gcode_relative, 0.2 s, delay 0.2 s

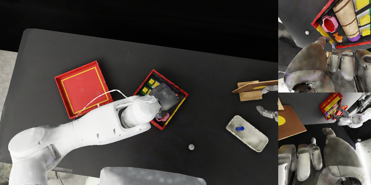R 455 -331 239, 14 63 -77, -97 23 1, 46, tips -53 -67 198, -50 -122 198, -26 -77 96, -8 -80 90, 10 -87 79. L 398 -42 107, -4 -14 -99, 94 -35 1, 16, tips -45 82 191, -43 106 191, -25 79 99, -6 81 93, 14 87 84. Camera 257 46 1030, 19 3 -98, 18 -98 0

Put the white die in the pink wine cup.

T1 G91 G1 X0.0 Y0.0 Z0.0 A0.0 B0.0 C0.0 S47.7
T2 G91 G1 X0.1 Y0.7 Z11.0 A0.0 B0.4 C0.0 S24.7
T2 M100 (thumb) -1.3 -2.7 1.2
T2 M100 (index) -1.2 3.3 1.4
